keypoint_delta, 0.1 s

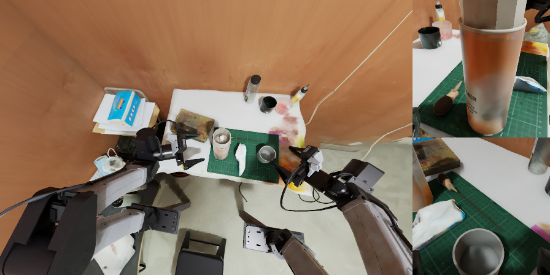R 238 520 116, -59 40 70, 77 1 64, 88. L -68 522 161, 96 20 20, 20 -1 -98, 97. Camera 643, -7 93 36, 100 7 0

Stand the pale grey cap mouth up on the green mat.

R501498500496502495502503501 L500499500500499495498499504
